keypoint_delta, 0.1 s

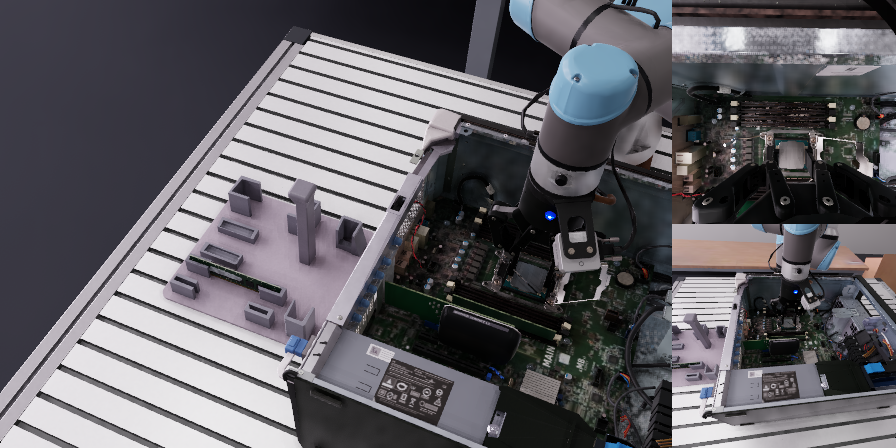R 249 778 576, 0 100 0, 91 0 -41, 42. Camera 828, 0 77 64, 100 0 0

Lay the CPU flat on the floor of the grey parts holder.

R500504501496500502504500497
